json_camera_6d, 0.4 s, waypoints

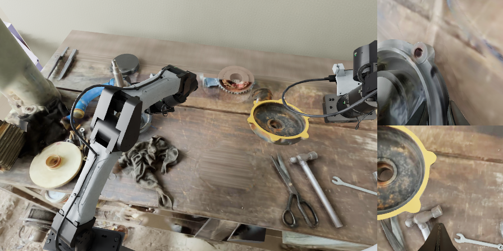R 394 -29 611, 19 18 97, 98 -3 -19, 0. L -150 -59 849, -64 20 75, 75 -9 66, 19. Camera 709, 0 -55 -84
{"right": {"position": [0.394, -0.029, 0.611], "rotation": [0.001, -0.984, 0.179, 0.982, -0.033, -0.188], "gripper": 0.000}, "left": {"position": [-0.150, -0.059, 0.849], "rotation": [-0.197, -0.976, 0.092, 0.747, -0.088, 0.659], "gripper": 0.019}}

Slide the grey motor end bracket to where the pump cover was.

{"right": {"position": [0.394, -0.029, 0.611], "rotation": [0.001, -0.984, 0.178, 0.981, -0.033, -0.189], "gripper": 0.000}, "left": {"position": [-0.109, -0.086, 0.835], "rotation": [-0.084, -0.996, 0.044, 0.818, -0.043, 0.574], "gripper": 0.000}}
